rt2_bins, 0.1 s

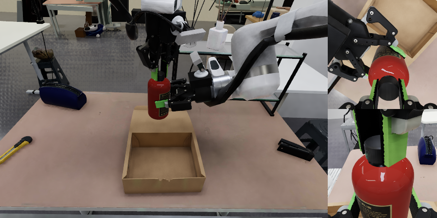R 412 23 229, 0 97 -24, 100 0 -1, 70. L 412 20 313, -1 0 -100, -65 76 0, 31. Camera -54 20 554, 78 -3 -62, 0 -100 4

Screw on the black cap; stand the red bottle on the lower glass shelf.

0 128 128 128 128 128 128 169 128 128 129 128 128 129 255
